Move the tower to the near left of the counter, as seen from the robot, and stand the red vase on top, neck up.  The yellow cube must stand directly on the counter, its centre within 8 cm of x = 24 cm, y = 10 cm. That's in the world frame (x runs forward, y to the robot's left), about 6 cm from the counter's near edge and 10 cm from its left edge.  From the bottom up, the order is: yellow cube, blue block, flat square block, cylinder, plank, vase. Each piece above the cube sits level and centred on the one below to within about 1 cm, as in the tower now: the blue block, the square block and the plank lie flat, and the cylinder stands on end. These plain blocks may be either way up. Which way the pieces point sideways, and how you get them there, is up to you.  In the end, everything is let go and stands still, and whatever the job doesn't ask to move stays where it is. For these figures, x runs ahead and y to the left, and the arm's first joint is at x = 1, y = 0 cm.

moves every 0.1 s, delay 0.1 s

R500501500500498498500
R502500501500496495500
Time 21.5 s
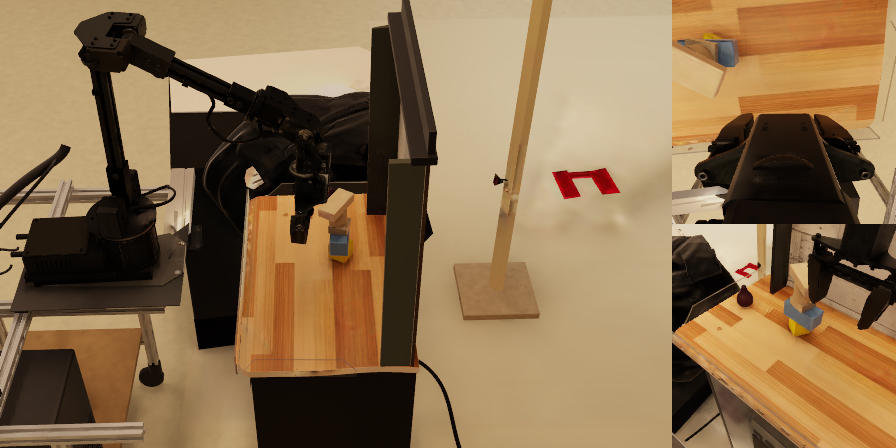C540 R485707494494600496504504600051

R504501501500494492500
R502505500500492491500
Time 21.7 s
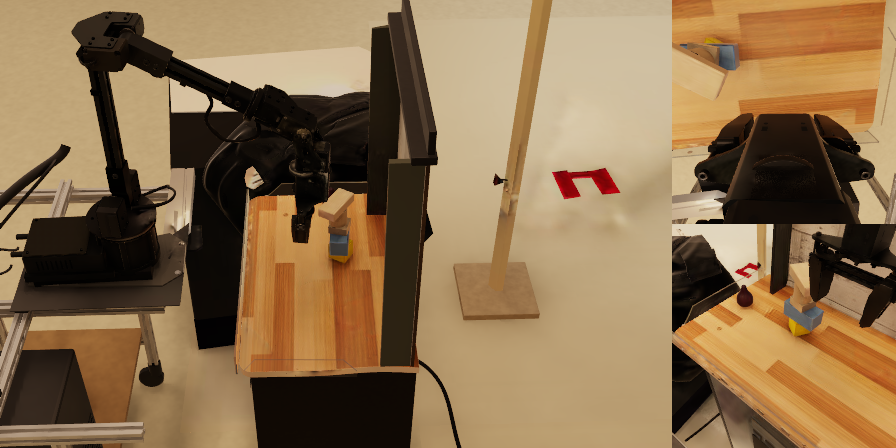C540 R486707494498600496502505600051

R502507499499491488500
R503507498498489486500
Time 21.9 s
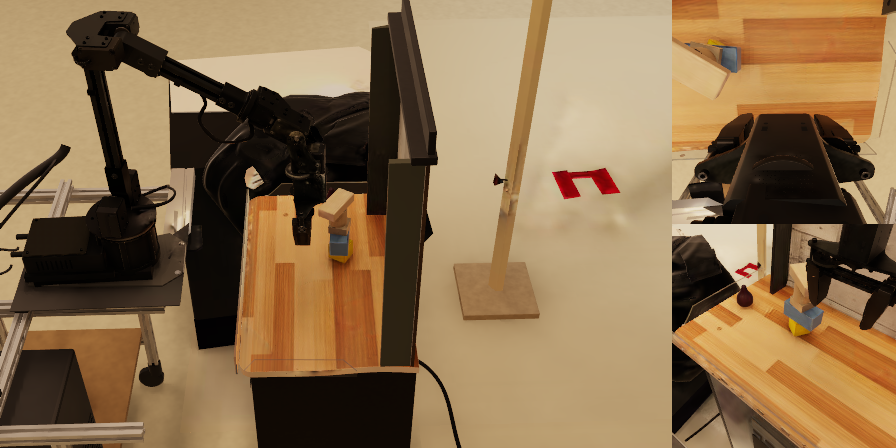C540 R486709494507600495494506600051

R503508500496488487500
R503508501495487487500
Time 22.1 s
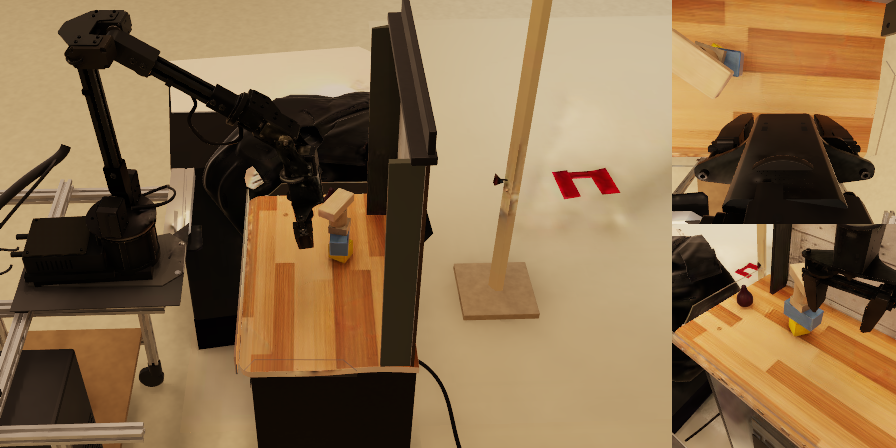C540 R487710494515599494489508599051

R503508501494486487500
R502508500493487487500
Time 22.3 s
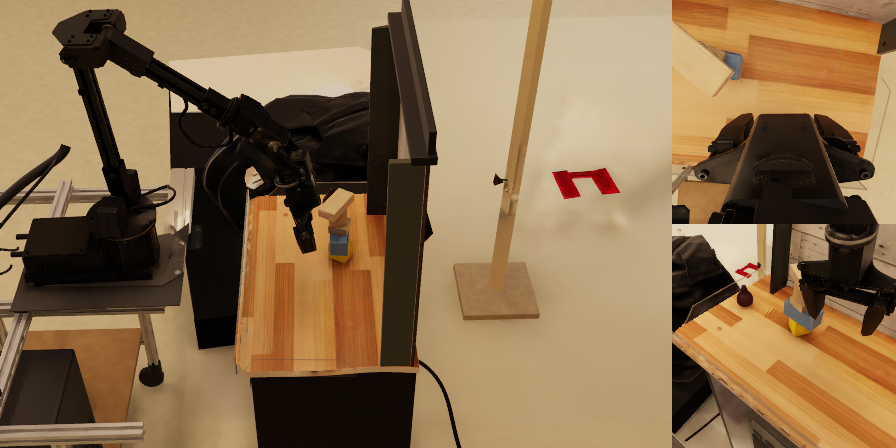C540 R487713493527596491480514597051

R502508500492488488500
R503508501491488489500
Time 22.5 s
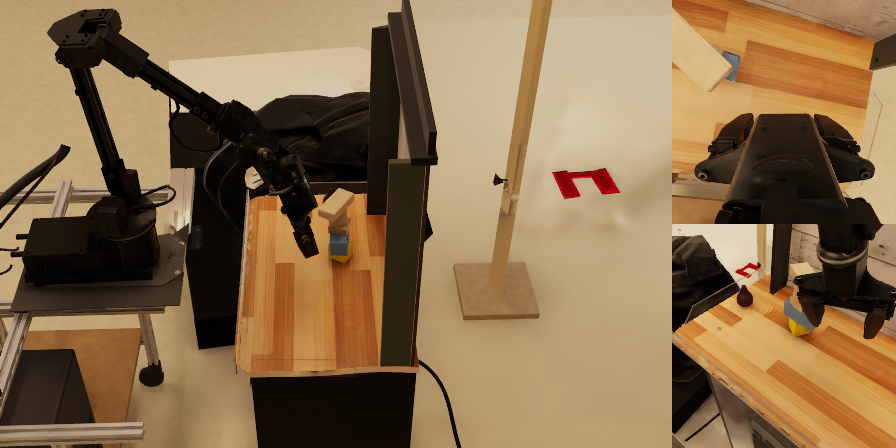C540 R488714492536592488474523594051

R503511500492488490500
R501515498493488491500
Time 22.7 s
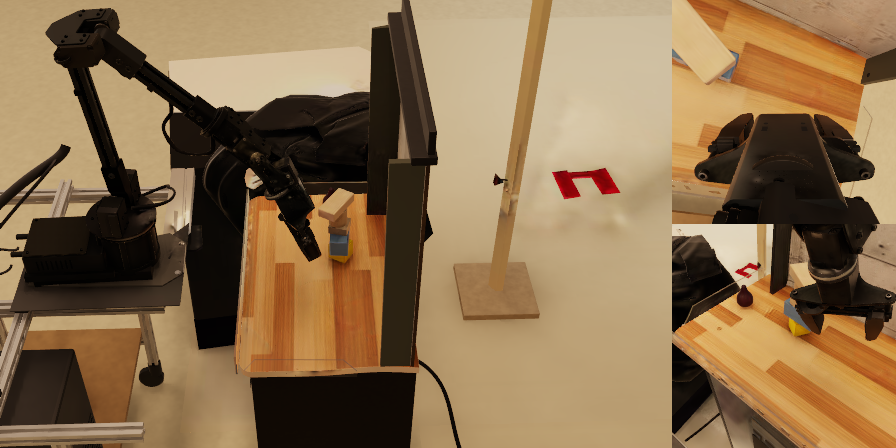C540 R488716492543589486469529590051

R501515500496487490500
R502515502499487490500
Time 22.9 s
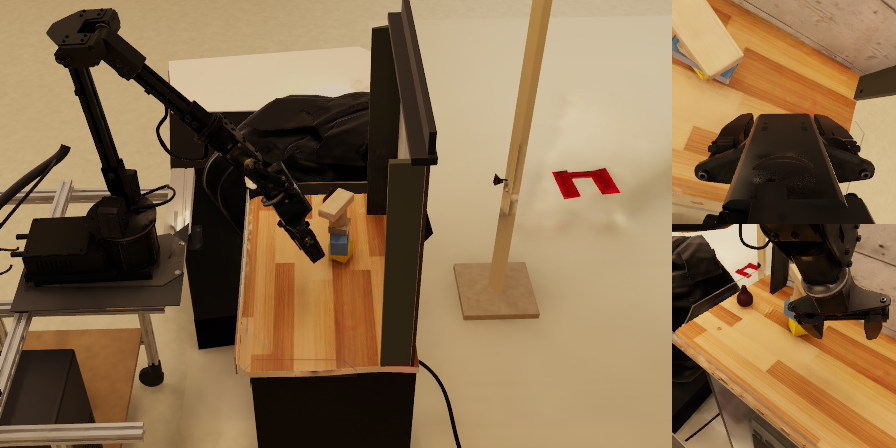C540 R489717492552584486463537586051

R502514503504487492500
R502514504507487493500
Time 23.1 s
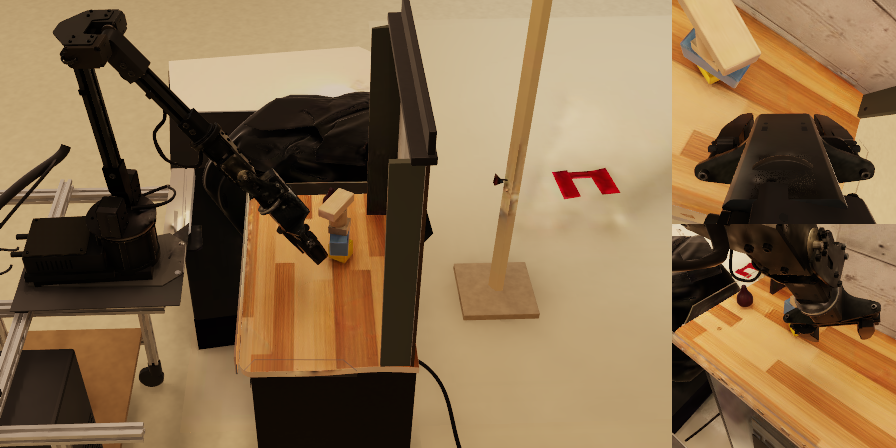C540 R491720494562578494456541580051

R504511504511487496500
R507509502513489497500
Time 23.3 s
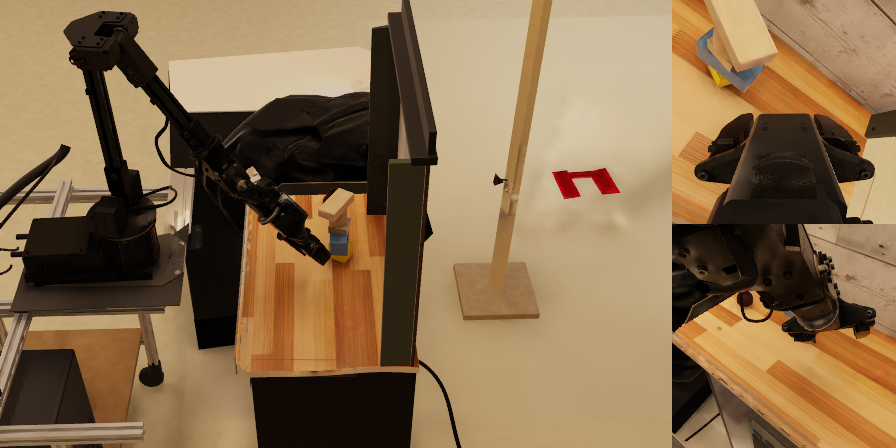C540 R491723496564576507449536578051

R507508501514490498500
R503510502515491500500
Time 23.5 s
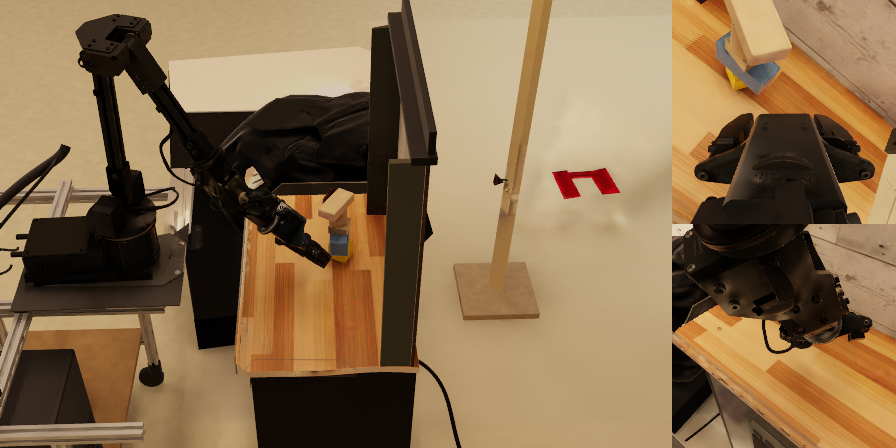C540 R490725498563576517443530576051

R505508500514491500500
R505508500515490501500
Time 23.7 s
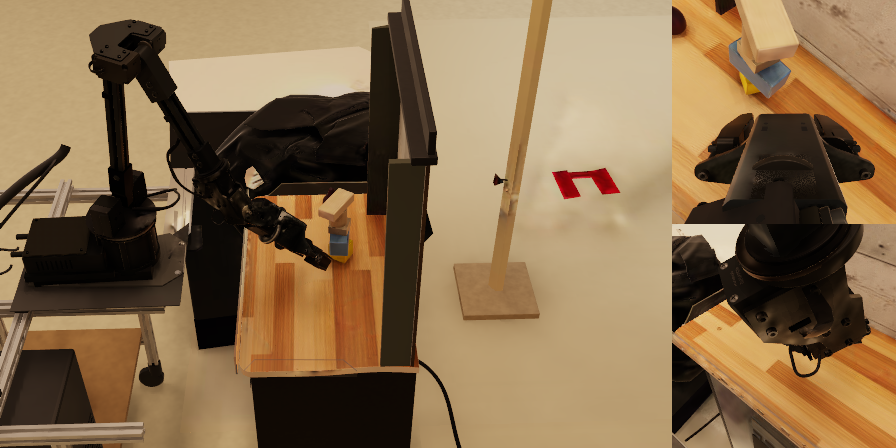C540 R490727500560573534435519574051

R505508500515490500500
R505508499515491500500
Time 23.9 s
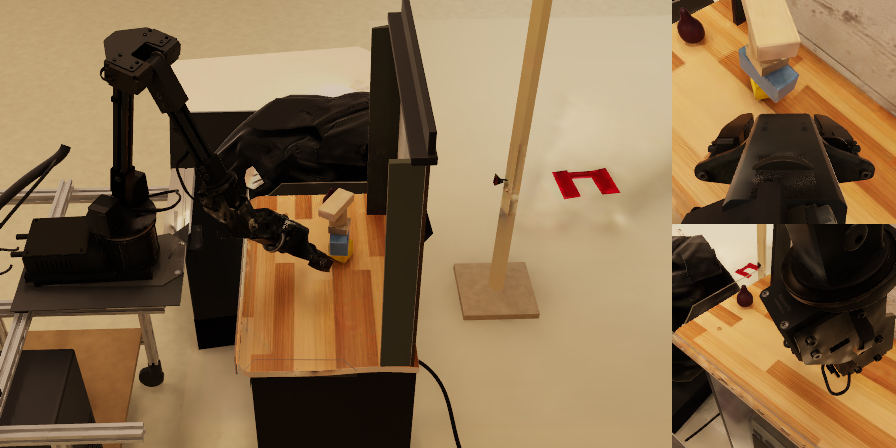C540 R491728501557570543430513571051

R504508500515491499500
R504508500514490497500
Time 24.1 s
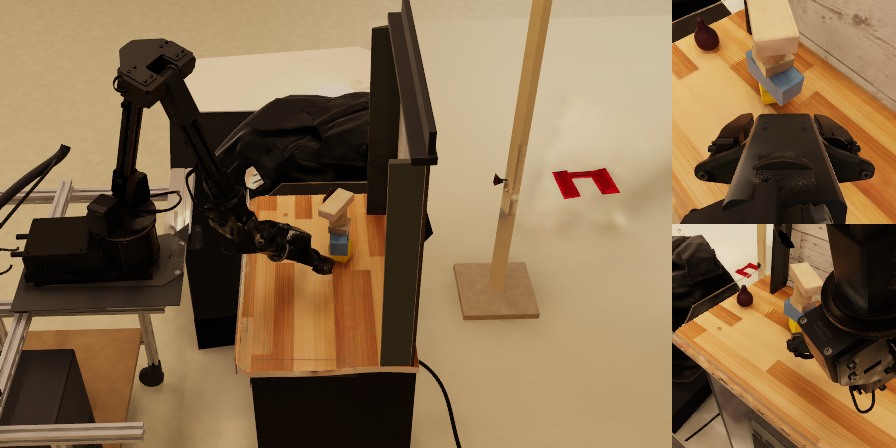C540 R491729502552563558424503565051

R504508500514490496500
R505508500515492494500
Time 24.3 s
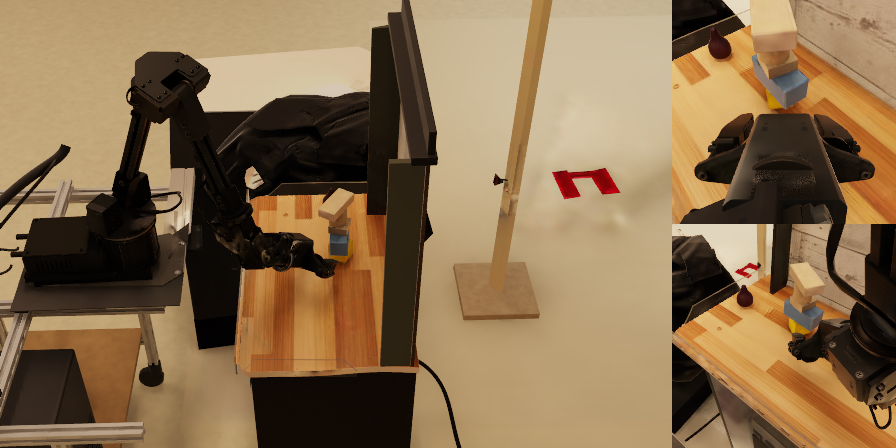C540 R492730503550557566421499561051

R504508500515493493500
R504508500514494492500
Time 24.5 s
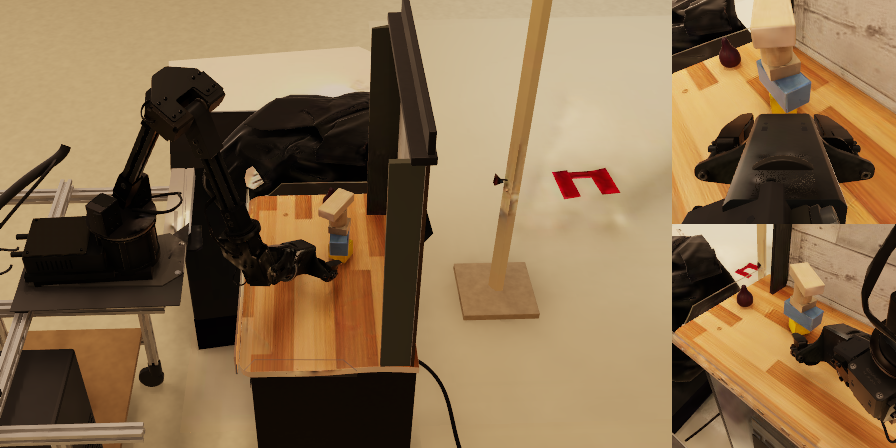C540 R492731504547547574417496555051

R503506498508497495500
R503506499509497494500
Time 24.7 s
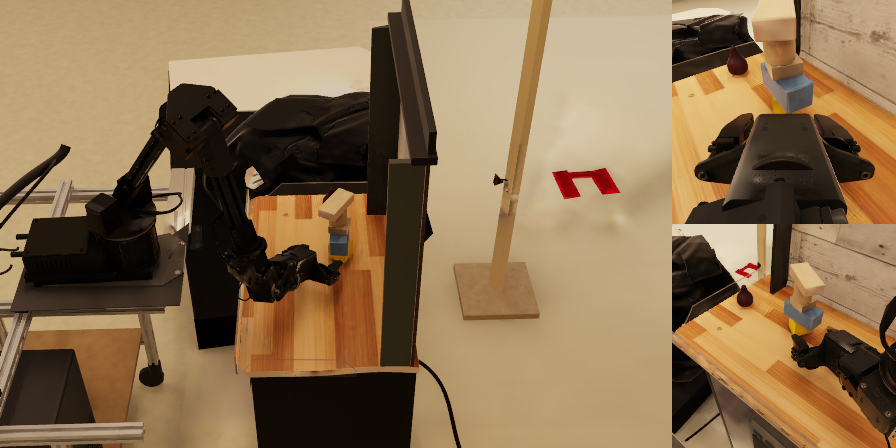C540 R492732504546539580414495551051

R505504500512496490500
R504506498508498494500
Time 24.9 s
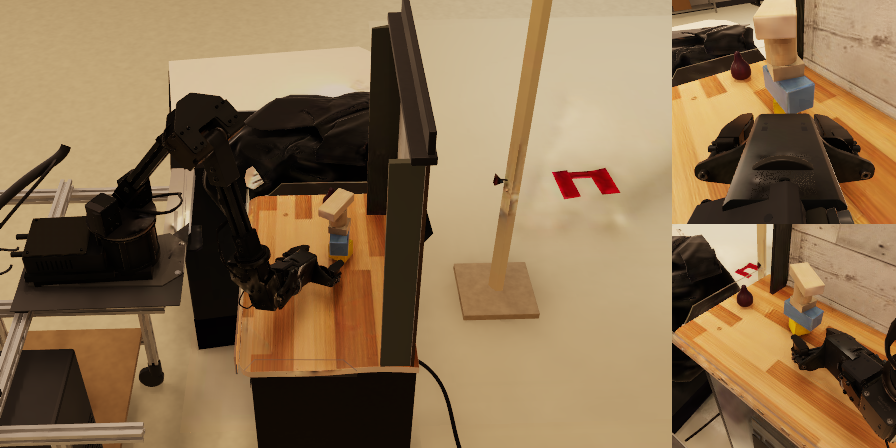C540 R493732505545531584412496548051

R503505498507499495500
R504503499508498491500
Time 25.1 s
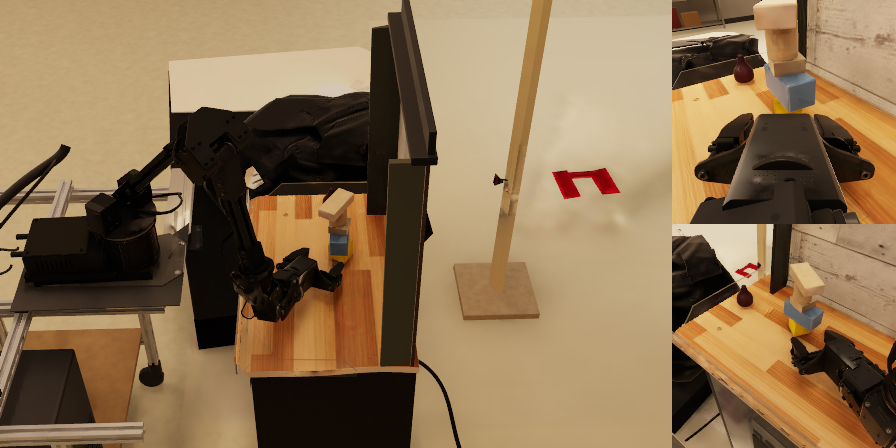C540 R493733506544523587411496546051

R503504498507499493500
R502504497505499496500
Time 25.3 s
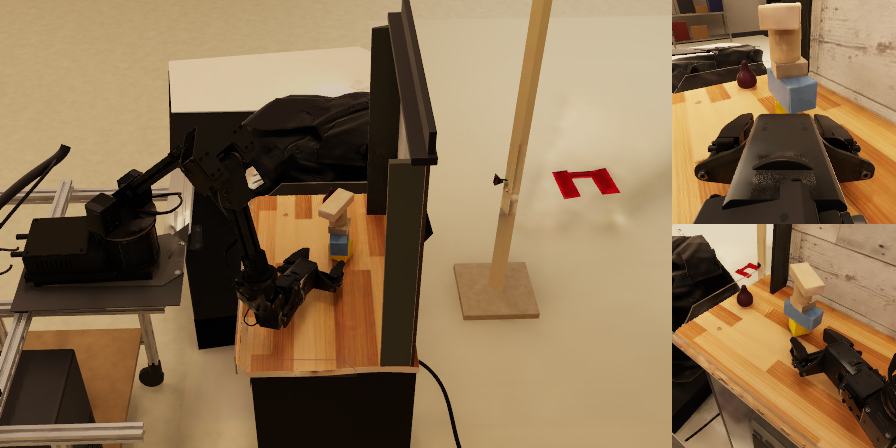C540 R493734506542516589410497543051

R503502497502500497500
R503501496
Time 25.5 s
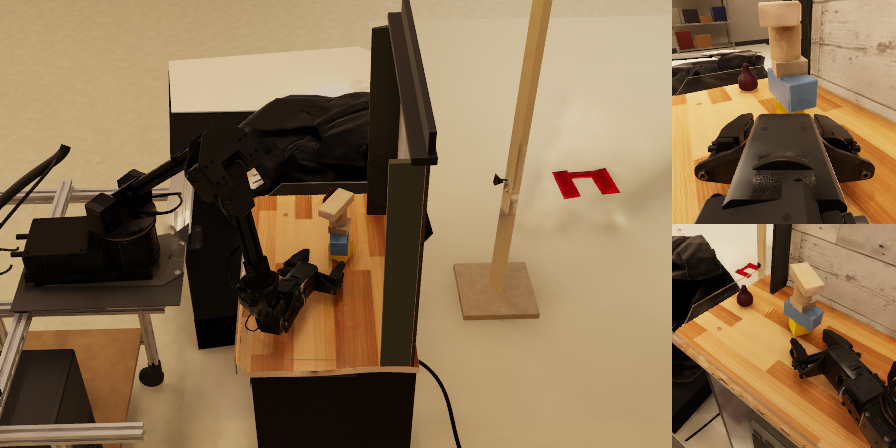C540 R493734506542514589410497543051

R502500496
R503500496
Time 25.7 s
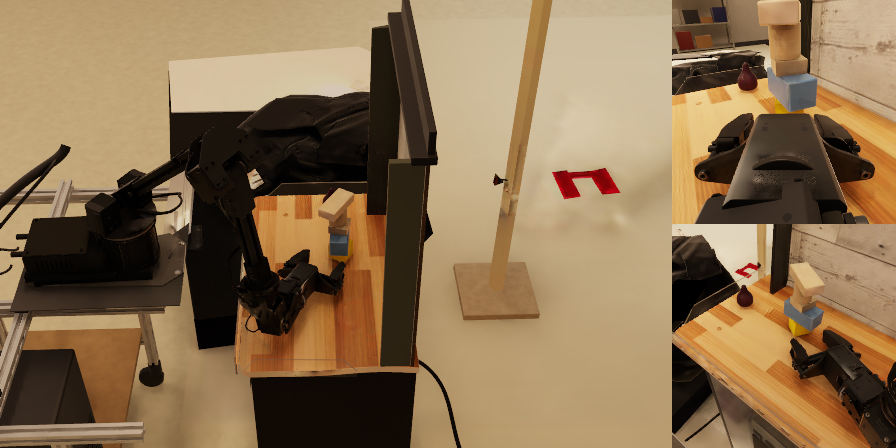C540 R493734506542514589410497543051

R502500497
R503500497
R502500497
R503500496
R502500497
R503500497
R502500497
R502500496
R502500497
R505501500501501497500
R508502503502502496500
R510505507503501496500
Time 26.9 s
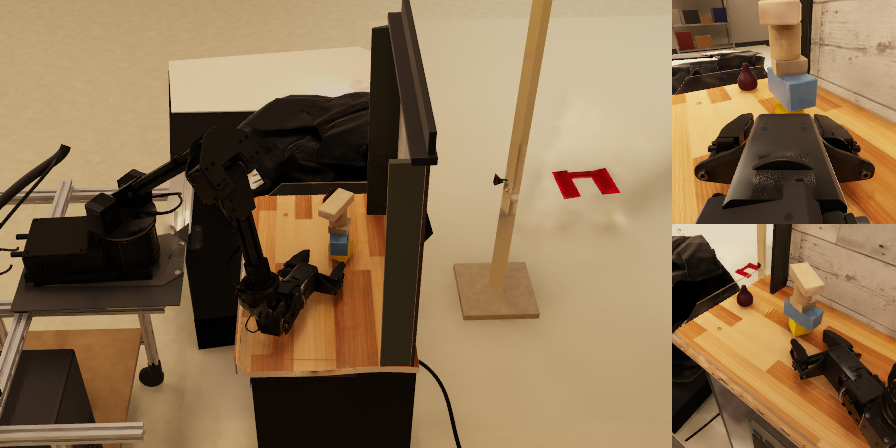C540 R494734506543513589410498544051

R511506509503501496500
R508504508502500497500
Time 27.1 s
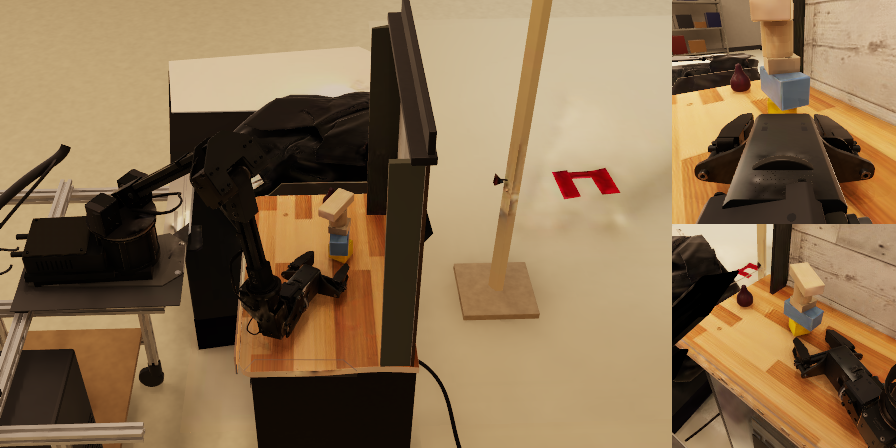C540 R496736507546510588411499546051

R506503509502499498500
R507502508
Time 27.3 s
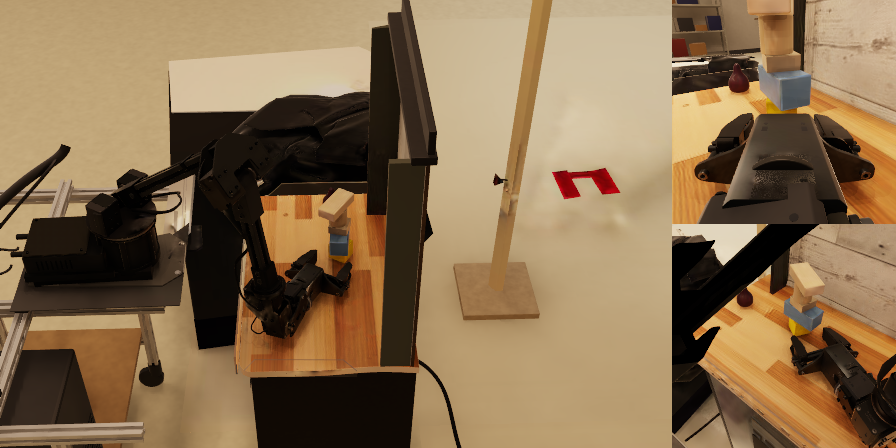C540 R497736508546509588411498546051

R506502509
R505503508
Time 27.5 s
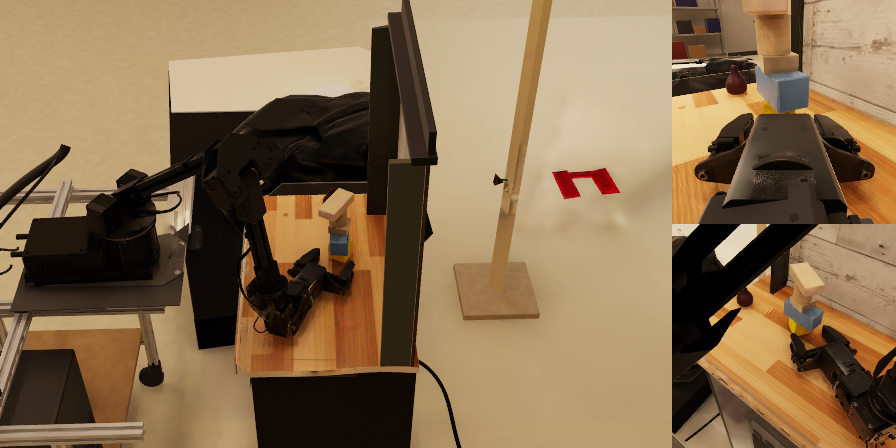C540 R497736509546509589411498546051

R506504507499500498500
R506504507
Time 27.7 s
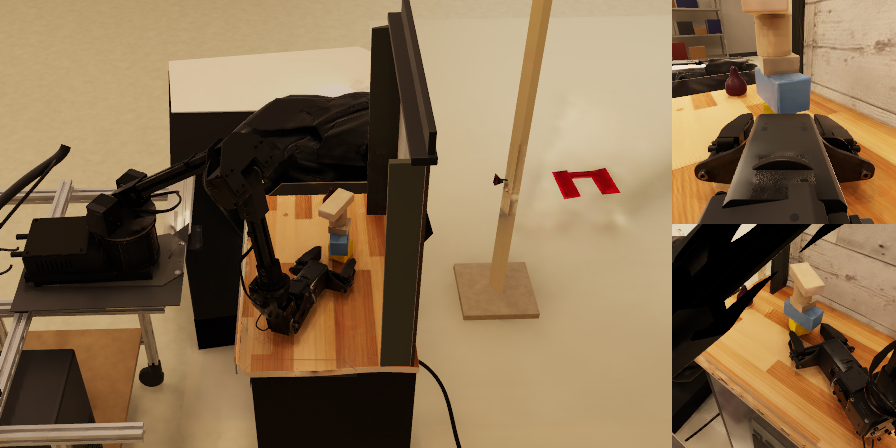C540 R498736511546508589411499546051

R504504507499499499500
R504503506
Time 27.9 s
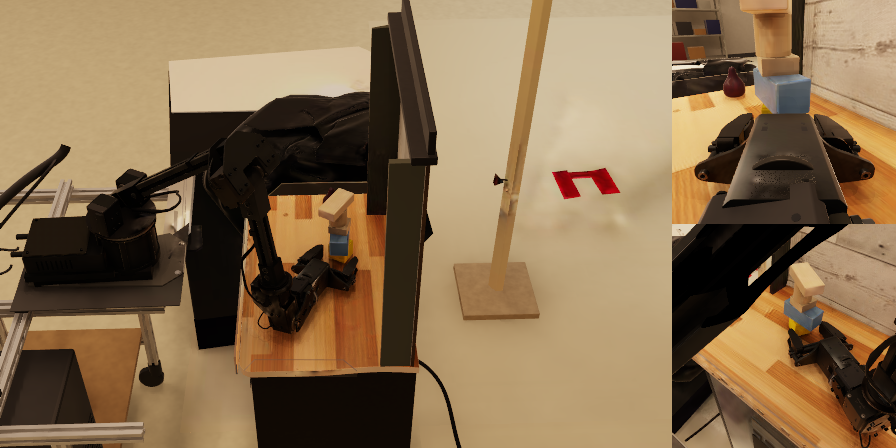C540 R499736512546508589411500546051

R504503506
R503504505
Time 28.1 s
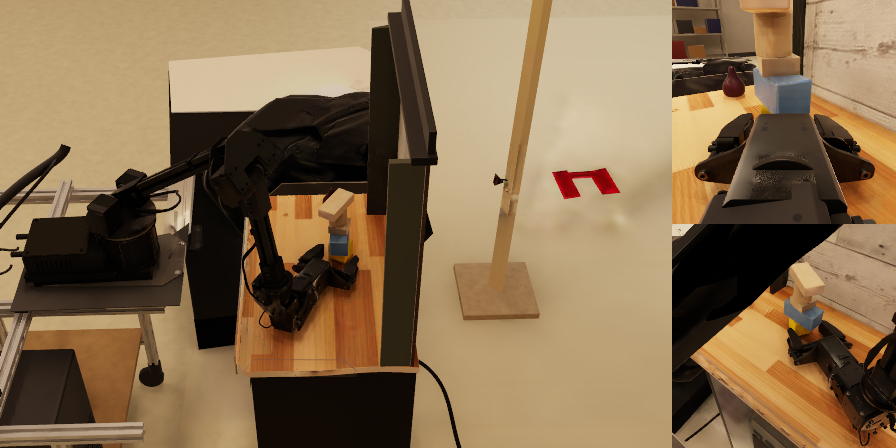C540 R499736512546508589411501546051

R503503503
R502503503
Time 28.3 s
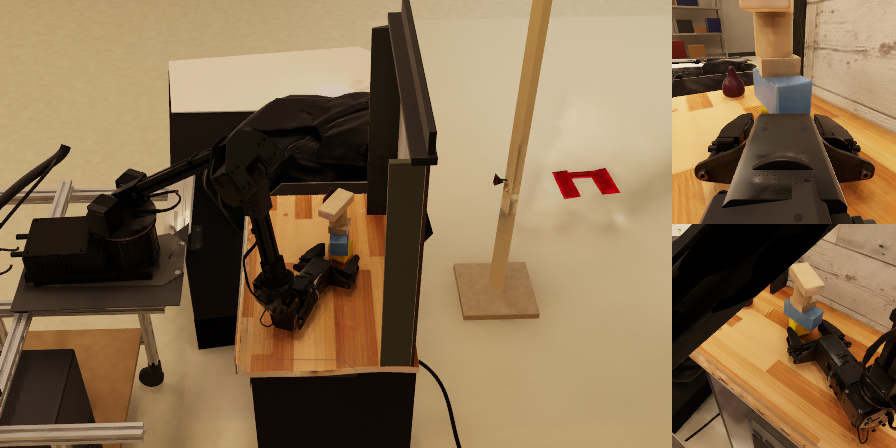C540 R499736512546508589411501546051

R502504503
R502503503
R502503503
R502503503
R502503503
R502503503
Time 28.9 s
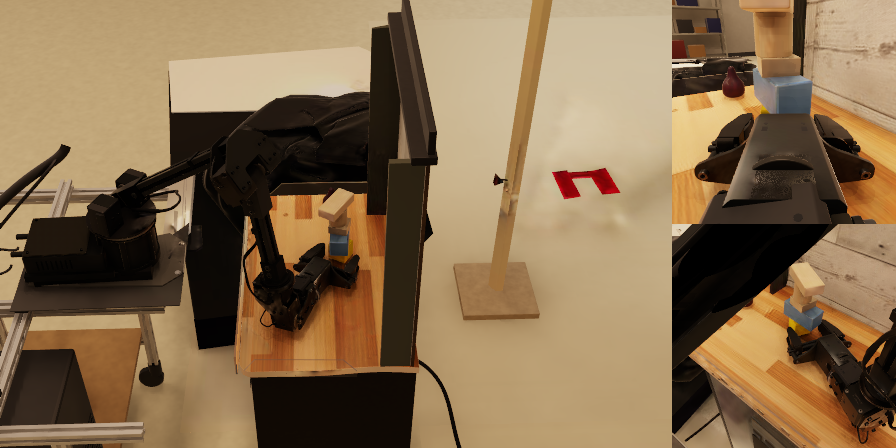C540 R499736512546508589411501546051

R502503502
R501502501
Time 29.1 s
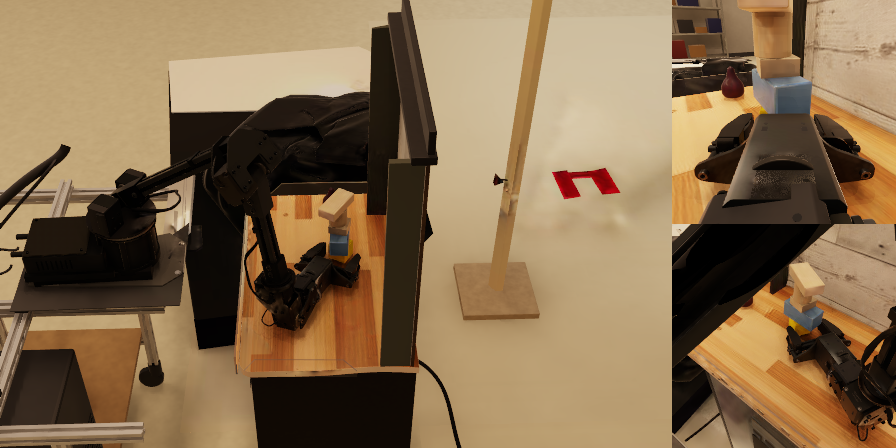C540 R500736513545508589411501545051

R500502500
R500502500
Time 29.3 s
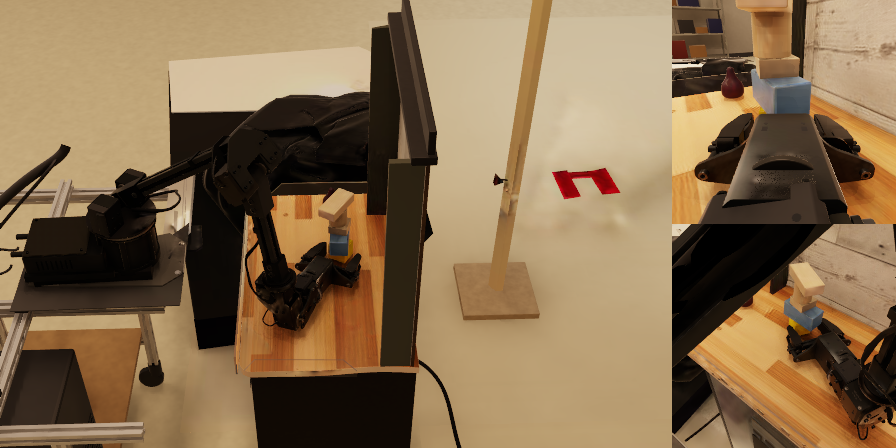C540 R500736513545508589411501545051

R500503500
R500503500
R500502501
R500502500
R500502500
R500502500
R500503500499501501492
R500502500500500500492
R499502500500500500484
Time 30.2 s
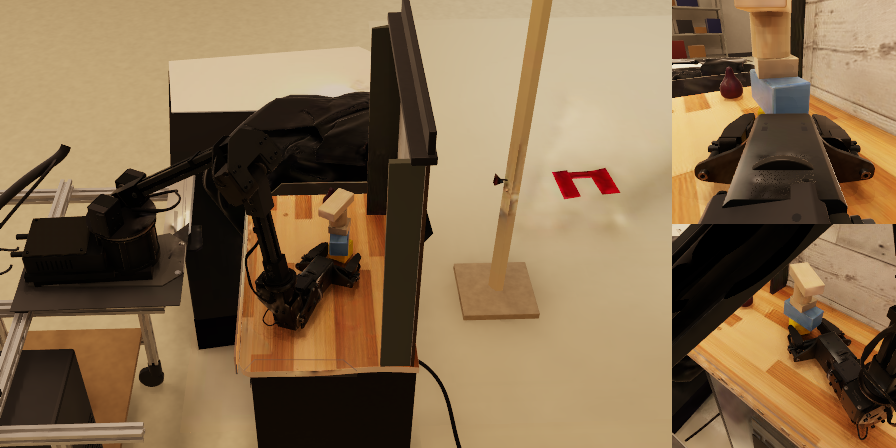C540 R500736513546508589411501546046

R500502500499500500484
R500502500499500501484
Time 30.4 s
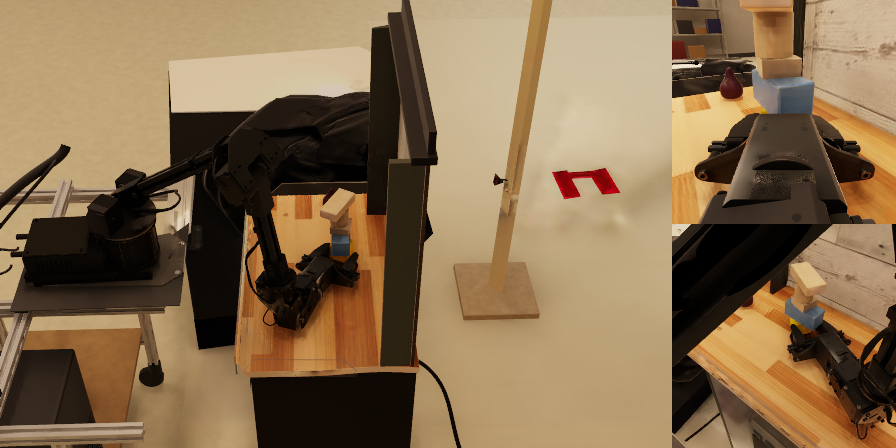C540 R500736513545508589411501546035

R499502499499500501484
R499502499499500500484
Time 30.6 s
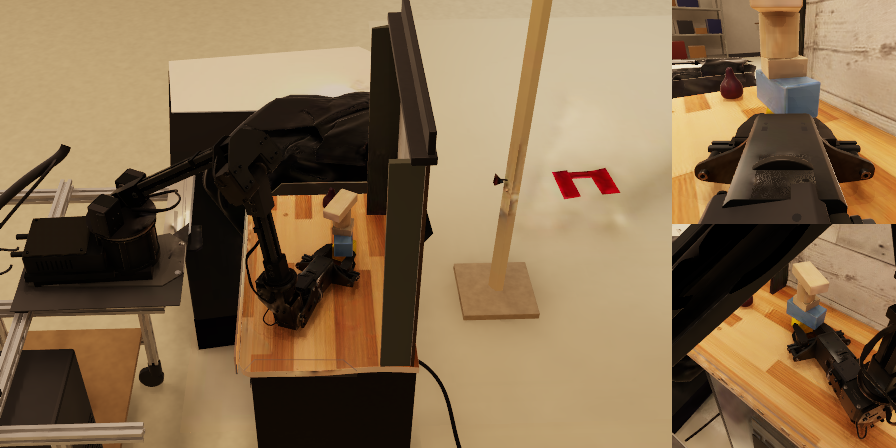C540 R500736513545508589411501545030

R500502499499500500492
R500502499499501501492
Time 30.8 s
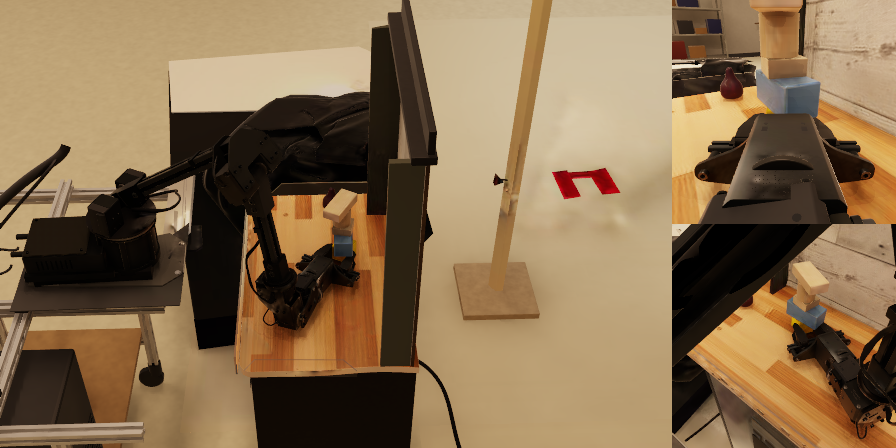C540 R500736513545508589411501545030

R499496500501501501492
R497490501502500501490
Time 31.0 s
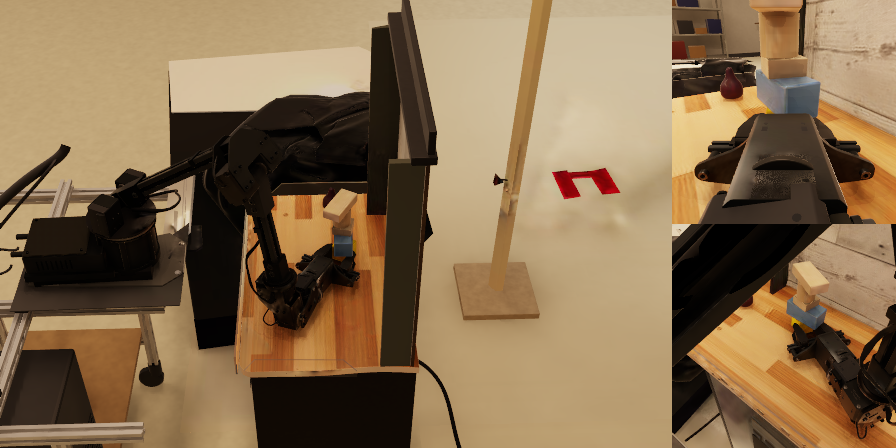C540 R500736513545508589411501545030

R498485500
R500482500502500499490
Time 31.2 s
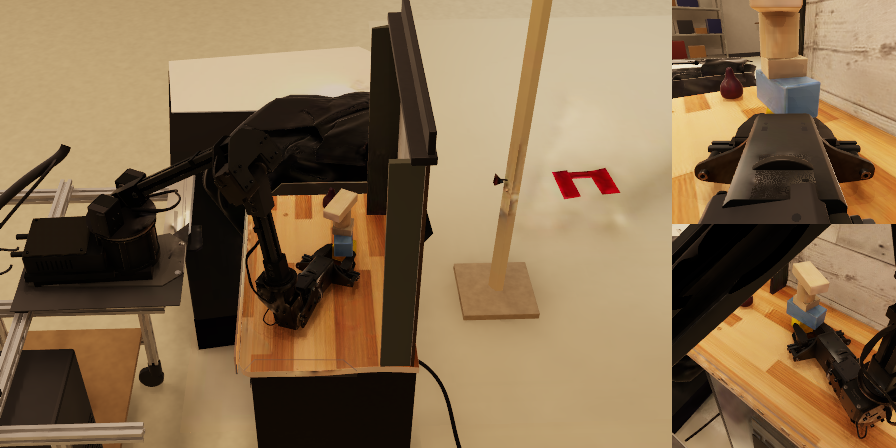C540 R500735513545508589411500546030

R500482499
R499486499
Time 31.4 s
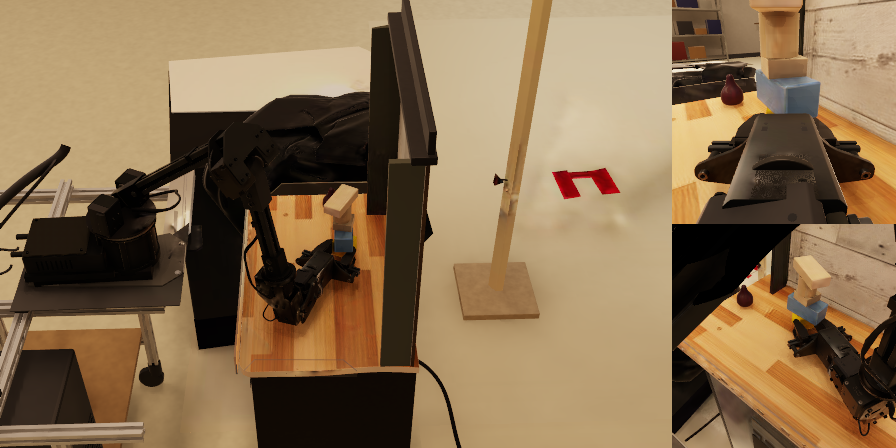C540 R500734513545508589411500546030

R500490499
R500493499
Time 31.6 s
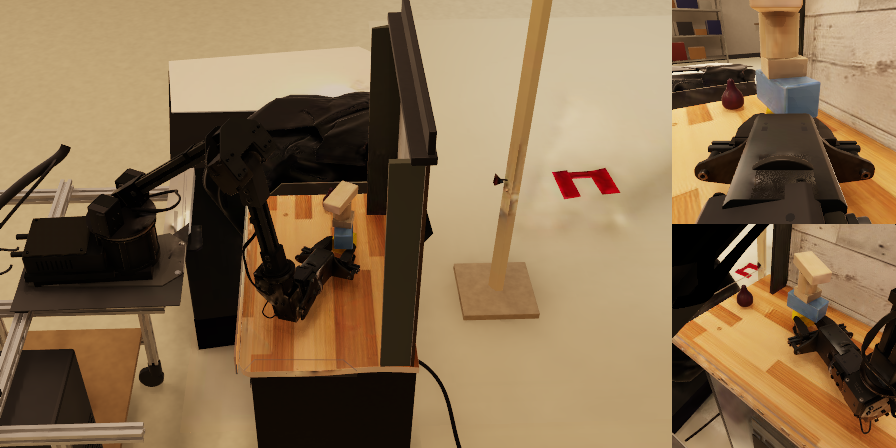C540 R500732513546508589411500546030

R500494499
R500494499
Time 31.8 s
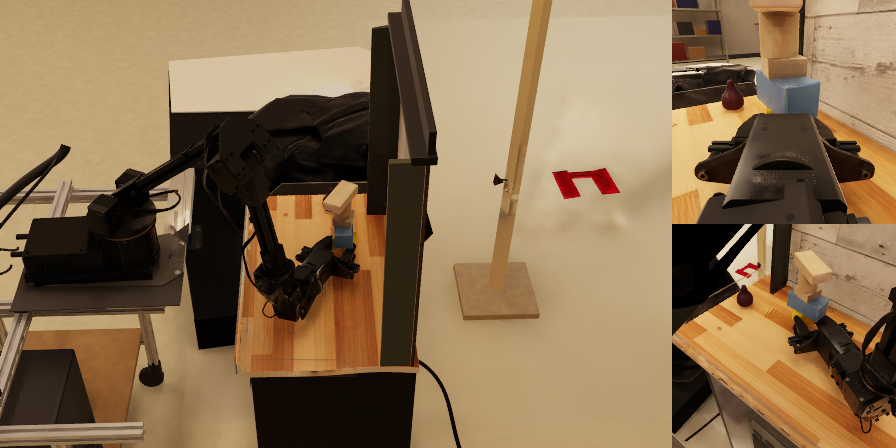C540 R500732513546508589411500546030

R500494499
R500494499
R500494499
R499495499
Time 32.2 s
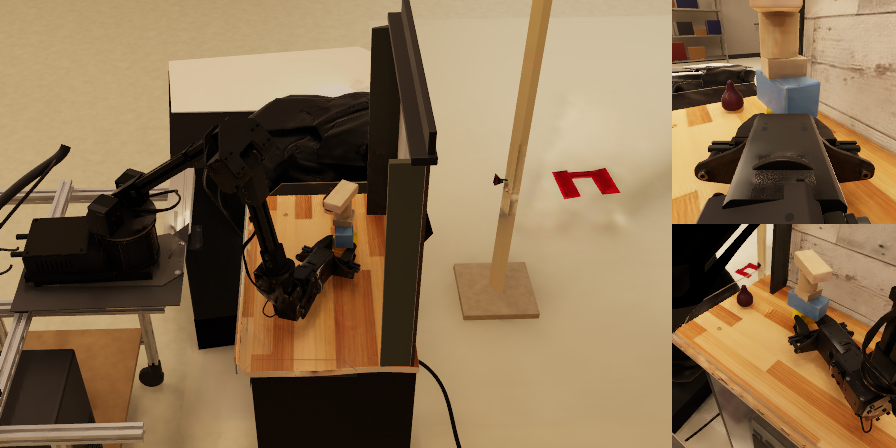C540 R500732513546508589411500546029

R499497500
hold
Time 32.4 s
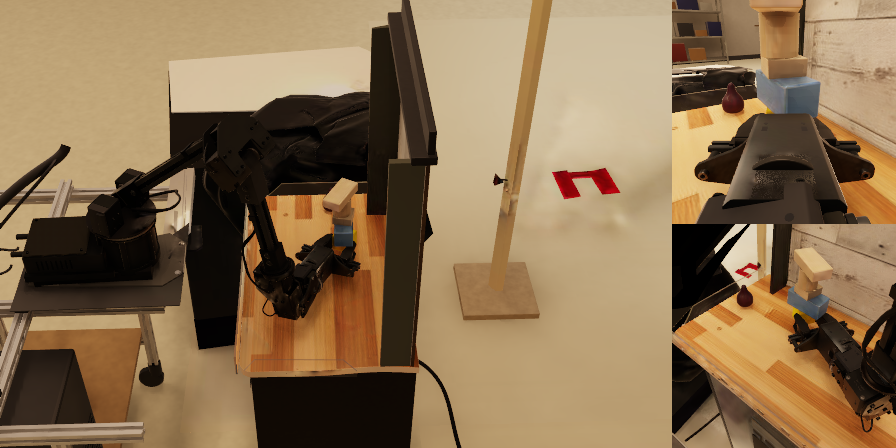C540 R500731513545507589411501546029

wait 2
R497499498501499500490
R494500496501498500490
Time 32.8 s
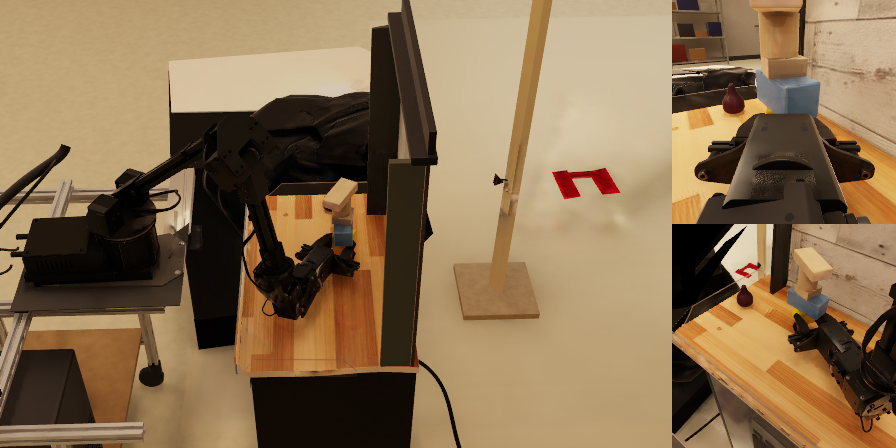C540 R500731513545507589411500545029

R494502496500495500490
R493504497499493499490
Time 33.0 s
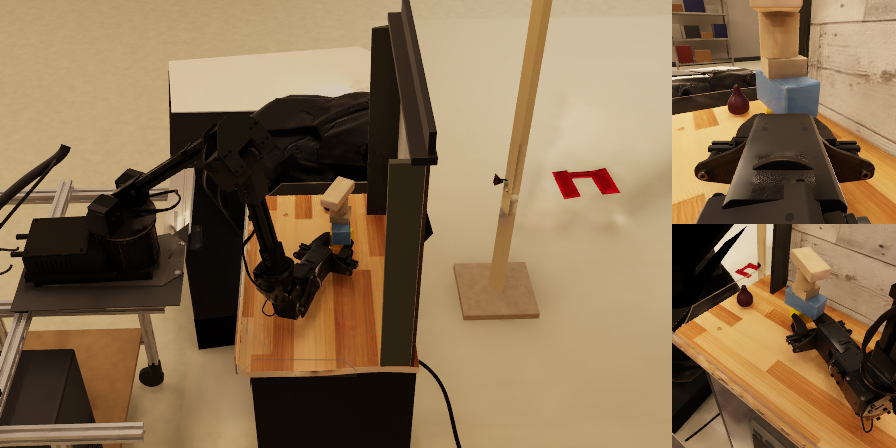C540 R499731514542506591409500542029

R488504496499491499490
R482503497500489500490
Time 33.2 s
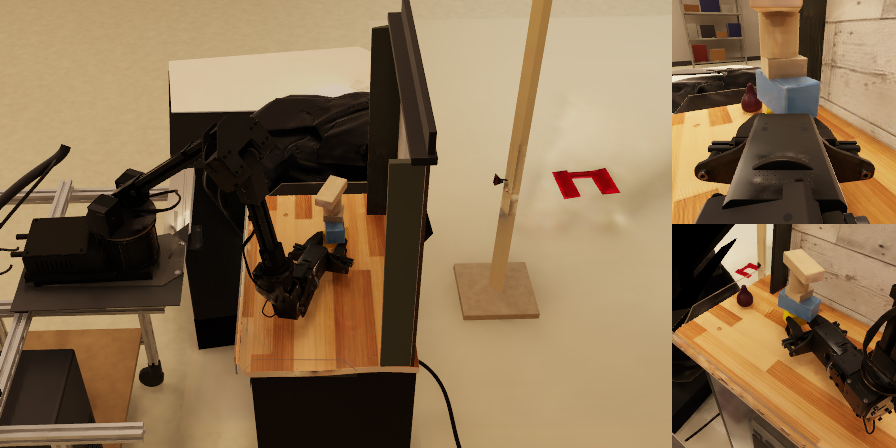C540 R495731515535507593406500535029

R480504498499487499490
R479504498499485498490
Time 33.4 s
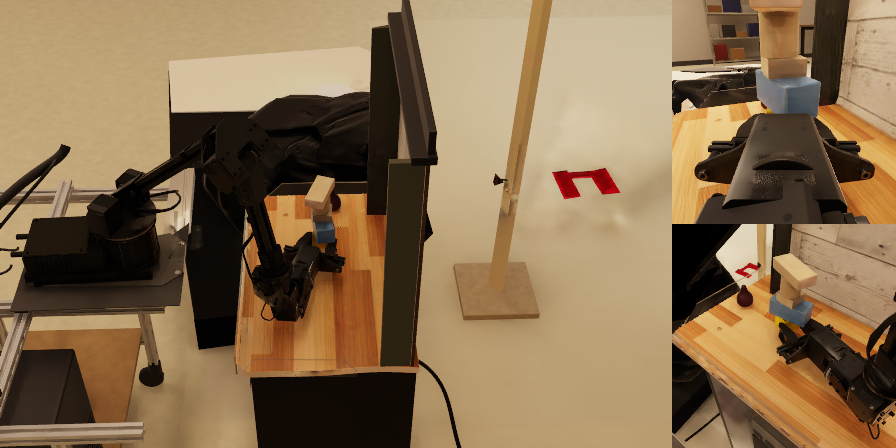C540 R491731515526507596403499526029

R481505498499487499490
R485505497499490499490
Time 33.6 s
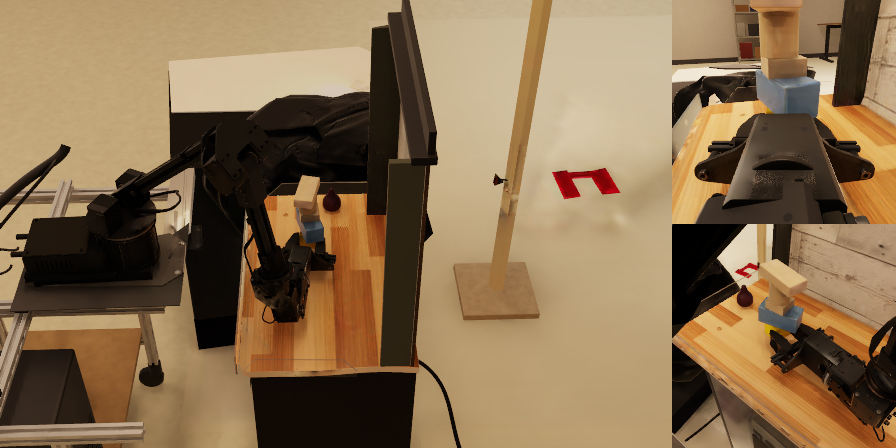C540 R486732516514507599401499514029

R491504497500494499490
R494505498500496499490
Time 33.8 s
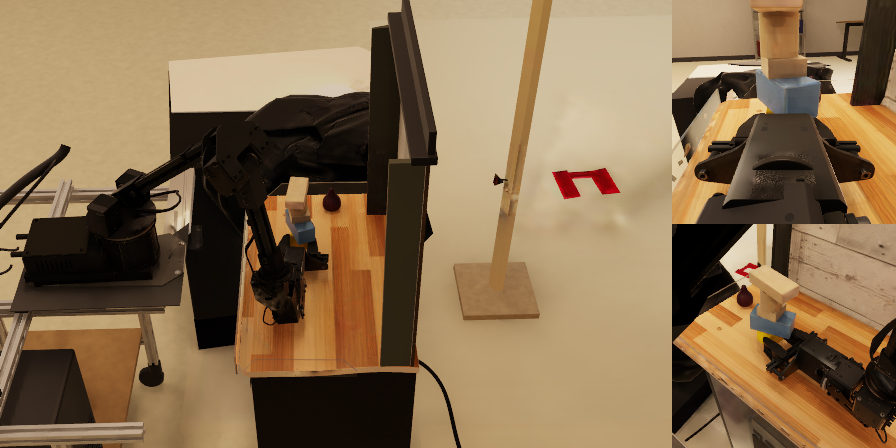C540 R483732516507508599400499507029

R494507499500495499490
R495506500500496499490
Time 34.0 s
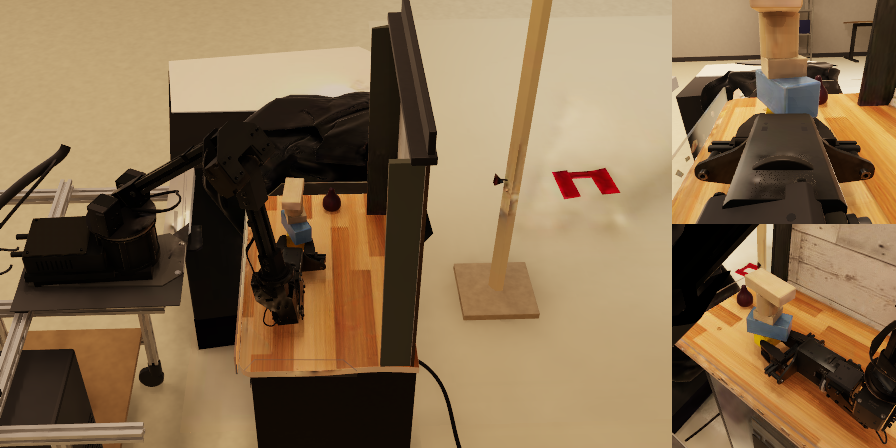C540 R481733516502508600400499502029

R497507500499498499490
R499509499
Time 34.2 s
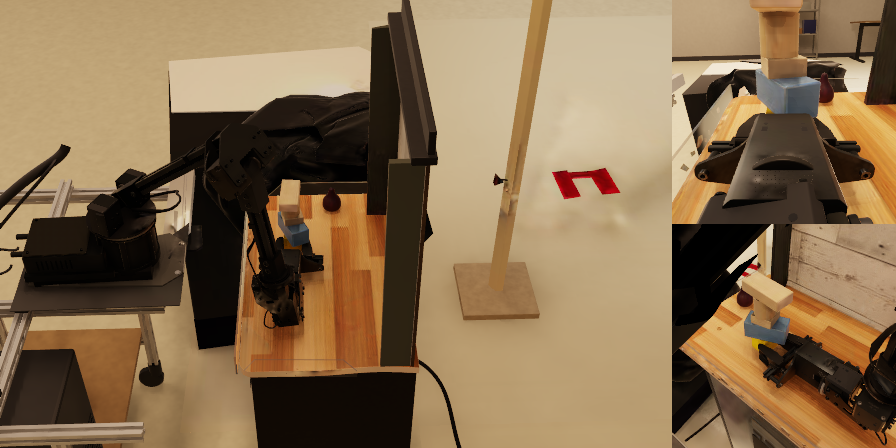C540 R480734516501508600400499501029

R499510498498499500490
R500509498
